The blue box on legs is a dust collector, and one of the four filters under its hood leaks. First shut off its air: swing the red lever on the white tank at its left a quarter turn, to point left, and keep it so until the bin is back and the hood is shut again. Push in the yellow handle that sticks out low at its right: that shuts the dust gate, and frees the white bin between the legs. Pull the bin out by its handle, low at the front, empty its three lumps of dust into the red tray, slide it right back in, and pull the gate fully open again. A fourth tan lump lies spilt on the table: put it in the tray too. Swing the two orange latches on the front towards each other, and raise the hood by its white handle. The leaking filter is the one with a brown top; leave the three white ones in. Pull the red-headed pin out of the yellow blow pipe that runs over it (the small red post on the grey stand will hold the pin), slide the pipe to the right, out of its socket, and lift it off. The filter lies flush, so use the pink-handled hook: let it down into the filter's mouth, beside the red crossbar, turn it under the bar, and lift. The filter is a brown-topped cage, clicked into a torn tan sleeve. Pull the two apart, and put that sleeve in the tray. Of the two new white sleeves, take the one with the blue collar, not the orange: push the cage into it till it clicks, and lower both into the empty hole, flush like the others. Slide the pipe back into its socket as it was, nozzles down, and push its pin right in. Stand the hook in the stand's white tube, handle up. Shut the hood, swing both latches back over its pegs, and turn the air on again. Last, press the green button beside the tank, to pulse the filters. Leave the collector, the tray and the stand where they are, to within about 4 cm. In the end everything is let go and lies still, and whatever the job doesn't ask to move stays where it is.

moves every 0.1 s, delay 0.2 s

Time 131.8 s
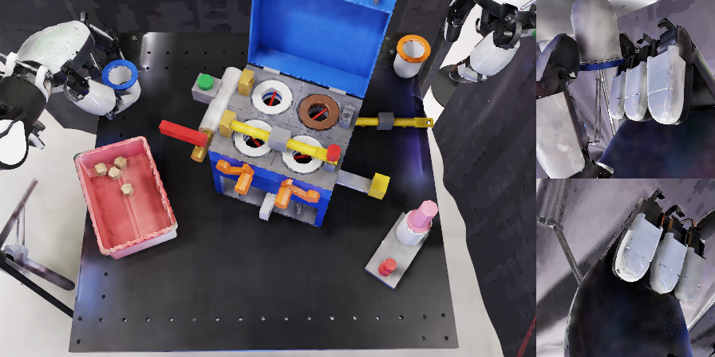C567 R567646360435576499500500400041 L452665360576562521474499597039

L501505502
L501506501
L501507500
L501507500
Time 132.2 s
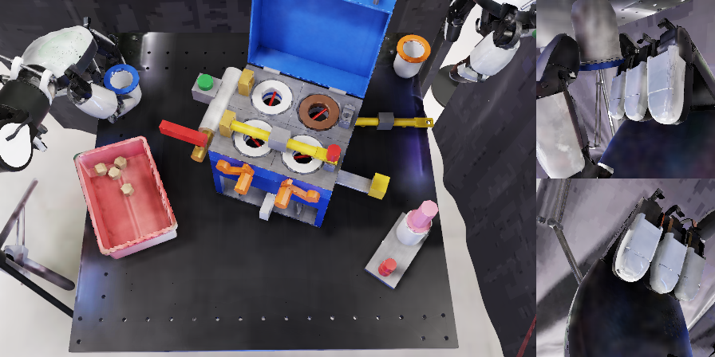C567 R567646360435576499500500400041 L452668361576562521474500597039

L501505500
hold
hold
hold
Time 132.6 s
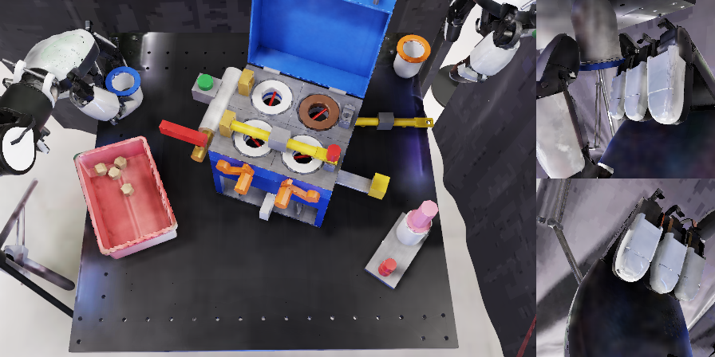C567 R567646360435576499500500400041 L452670361576562521474500596039

hold
L501501499500500499540
L500500499500500499540
L500500500500500500533
L500499500500500500520
L500499500500500499512
